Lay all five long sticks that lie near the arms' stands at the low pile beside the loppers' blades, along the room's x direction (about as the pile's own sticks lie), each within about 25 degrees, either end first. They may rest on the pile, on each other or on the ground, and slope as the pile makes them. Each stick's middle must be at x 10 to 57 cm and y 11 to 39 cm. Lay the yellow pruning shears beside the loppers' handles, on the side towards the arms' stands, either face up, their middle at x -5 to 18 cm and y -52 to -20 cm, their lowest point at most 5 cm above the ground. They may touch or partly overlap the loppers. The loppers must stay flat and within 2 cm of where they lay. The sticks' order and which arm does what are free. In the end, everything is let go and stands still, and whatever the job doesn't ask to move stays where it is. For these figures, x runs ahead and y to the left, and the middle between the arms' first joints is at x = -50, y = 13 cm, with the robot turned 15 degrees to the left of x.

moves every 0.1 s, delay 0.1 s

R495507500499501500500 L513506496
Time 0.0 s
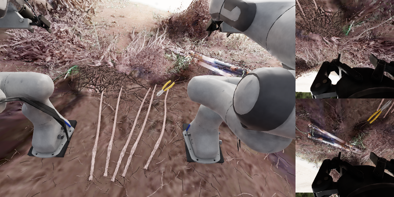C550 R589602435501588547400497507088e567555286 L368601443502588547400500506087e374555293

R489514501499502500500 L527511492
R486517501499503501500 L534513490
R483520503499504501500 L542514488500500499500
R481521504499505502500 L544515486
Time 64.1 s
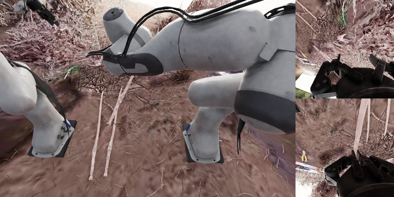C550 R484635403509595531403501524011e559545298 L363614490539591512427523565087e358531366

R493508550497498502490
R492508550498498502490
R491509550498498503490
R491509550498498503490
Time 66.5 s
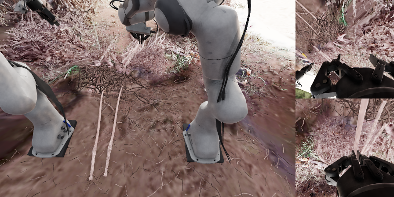C550 R491640487500597522403494524011e532540366 L363614490539591512427523565087e358531366

R492509554498499503490
R492511554498499503490
R491512554498499503490
R491515554498499503490
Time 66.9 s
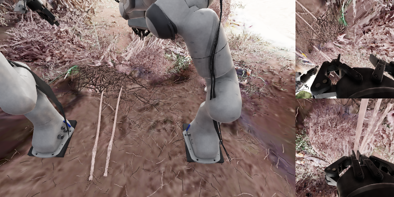C550 R492641503499598520403494524011e526549378 L363614490539591512427523565087e358531366

R491518554499499503490
R491521554499499503490
R491526552499499503490
R491530550499499504490
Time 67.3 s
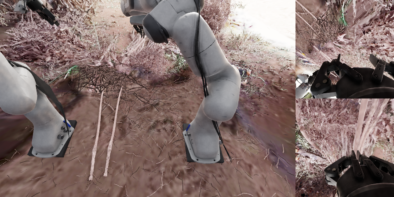C550 R494645517498598519403493525011e523559389 L363614490539591512427523565087e358531366

R491531547499499504490
R490525537499499504490
R489523530499499504490
R487521523500499504490
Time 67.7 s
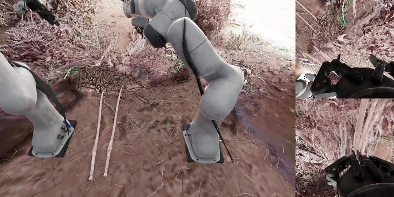C550 R495653528498598518403494525011e523570400 L363614490539591512427523565087e358531366

R487520519500499504490
R488518517500499505490
R489516515500500505490
R490513514500500505490
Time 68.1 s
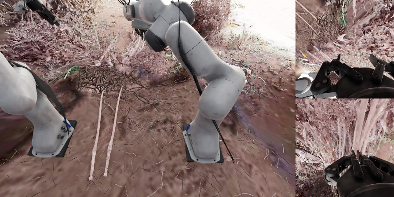C550 R494658531499598517403494524011e524576404 L363614490539591512427523565087e358531366

R491511512500500505490
R491510511500500505490
R491510511500500505490
R491510510500500505490
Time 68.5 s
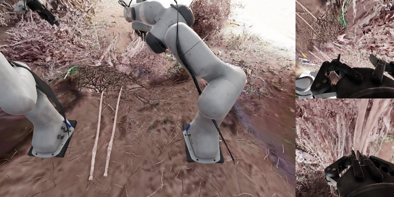C550 R494661534499598518403495524011e524580407 L363614490539591512427523565087e358531366

R491508509500500505490
R491506507500501505490
R490503506500501506490
R490502505500501506490
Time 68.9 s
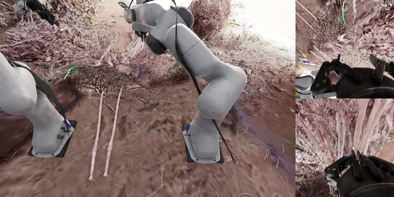C550 R494663535499598518403495524011e524582408 L363614490539591512428523565087e358531366

R491502505500501506490
R491502505500501505490
R494502504500500504490
R496502504
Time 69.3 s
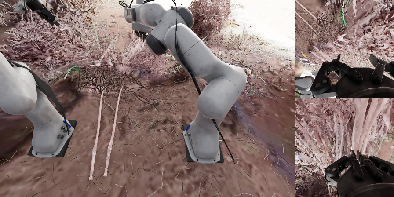C550 R493663536496598518403492524011e525583409 L363614490539591512428523565087e358531366

R497501502
R498500501
hold
hold
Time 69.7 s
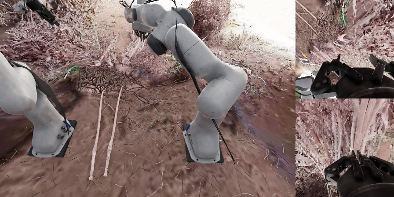C550 R492664536494598518404490524011e526584410 L363614490539591512428523565087e358531366

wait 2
R501503499
R501506499
R501508499
R501509499
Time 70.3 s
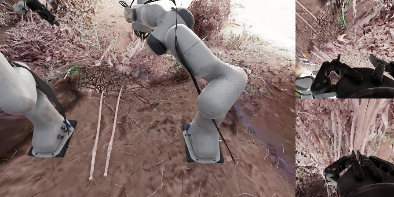C550 R492664536494598517403490524011e526584410 L363614490539591512428523565087e358531366

R501510500
R500508501
R500509501
R500509502
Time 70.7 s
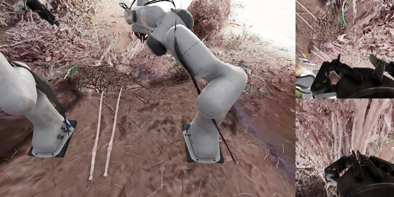C550 R492667536495598516403491524011e525585410 L363614490539591512428523565087e358531366

R500508503
R501509503
R500509503
R500509503
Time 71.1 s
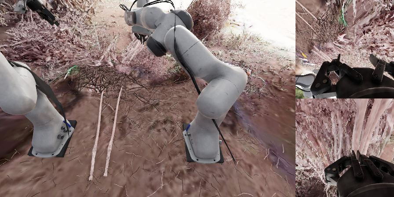C550 R492669536495599516403491524011e525586410 L363614490539591512428523565087e358531366

R500510503
R500513503
R500500500500500500490
hold
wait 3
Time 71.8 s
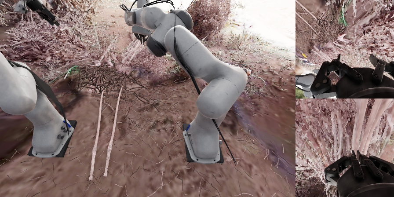C550 R492669536495599516403491524011e525586410 L363614490539591512428523565087e358531366

hold
hold
hold
hold
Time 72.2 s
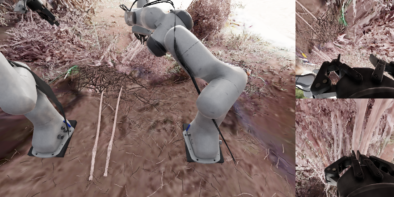C550 R492669536495599516403491524011e525586410 L363614490539591512428523565087e358531366

hold
R500500500500500500518
R500500500500500500518
R500500500500500500517
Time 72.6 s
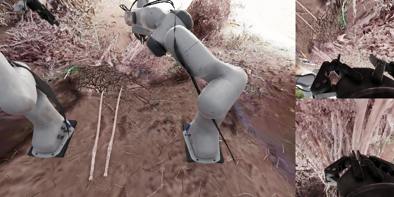C550 R492669536495599516403491524012e525586410 L363614490539591512428523565087e358531366

R500500500500500500515
R500500500500500500506
hold
hold
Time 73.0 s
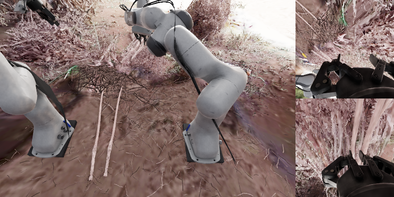C550 R492669536495599516403491524028e525586410 L363614490539591512428523565087e358531366

hold
hold
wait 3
R499482494
R497464488
